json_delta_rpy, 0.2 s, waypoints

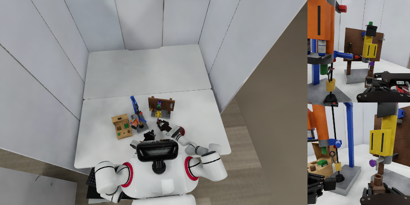R 416 -53 66, 76 60 -26, 62 -78 0, 30. L 337 11 102, 83 -52 -18, -51 -85 10, 0. Camera -112 20 1326, 49 -3 -87, -10 -100 -2

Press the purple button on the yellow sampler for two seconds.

{"right": {"position": {"x": 7.6, "y": 7.1, "z": 3.0}, "rotation": {"roll": 0.2, "pitch": -0.1, "yaw": 0.1}, "grip": 0.29}, "left": {"position": {"x": 20.7, "y": -24.6, "z": 14.2}, "rotation": {"roll": 2.8, "pitch": -1.1, "yaw": -1.4}}}
